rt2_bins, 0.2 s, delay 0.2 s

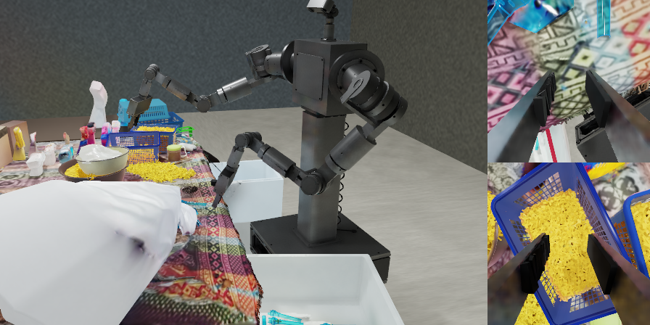R 733 -625 215, 33 -24 -91, -59 -81 0, 37. L 488 106 41, 32 -18 -93, -54 -84 -2, 30. Camera 935 1679 815, -32 -88 -34, -94 34 0

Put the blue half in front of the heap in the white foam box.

0 128 128 128 128 128 128 158 145 104 130 123 122 128 176
